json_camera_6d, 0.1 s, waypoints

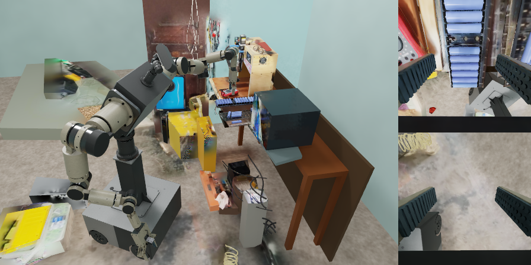R -244 620 1497, 27 86 44, -38 51 -77, 76. L 240 -298 2163, 0 82 57, 15 56 -81, 76. Base. Head 52 58. Camera 1127, 0 -82 -57
{"right": {"position": [-0.244, 0.620, 1.497], "rotation": [0.883, -0.042, -0.467, -0.381, 0.514, -0.768], "gripper": 0.076}, "left": {"position": [0.240, -0.298, 2.163], "rotation": [0.988, -0.086, 0.125, 0.151, 0.564, -0.812], "gripper": 0.076}, "base": [0.000, 0.000, 0.000], "head": [0.910, 1.013]}

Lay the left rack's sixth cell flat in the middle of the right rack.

{"right": {"position": [-0.243, 0.620, 1.497], "rotation": [0.883, -0.043, -0.467, -0.381, 0.514, -0.768], "gripper": 0.076}, "left": {"position": [0.241, -0.283, 2.175], "rotation": [0.990, -0.082, 0.111, 0.138, 0.561, -0.816], "gripper": 0.076}, "base": [0.000, 0.000, 0.000], "head": [0.907, 1.013]}
